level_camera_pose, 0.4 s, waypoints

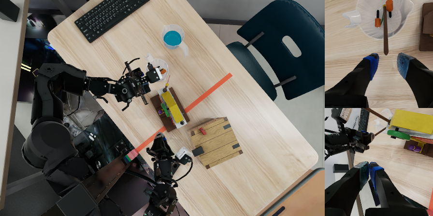R -8 823 -35, -8 46 89, 49 79 -36, 0. L -72 935 172, 24 91 35, 42 22 -88, 25. Camera 1074, 0 100 6, 100 0 0
R498706241492546589549579464000 L482734293524591535542522412025

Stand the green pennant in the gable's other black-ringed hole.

R498706241492545589549579464000 L484742296521592533541523412023
